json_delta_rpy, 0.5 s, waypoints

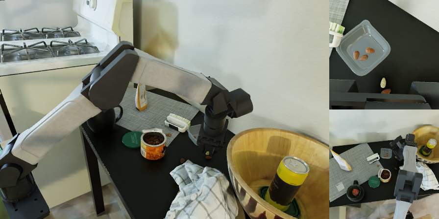R 480 -222 41, 46 21 -87, 43 -90 1, 28. Camera 1 -464 503, 62 59 -52, 71 -70 6

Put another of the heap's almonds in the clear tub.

{"arm": {"position": {"x": 22.7, "y": 7.9, "z": -15.4}, "rotation": {"roll": 1.3, "pitch": -4.6, "yaw": -0.2}}}
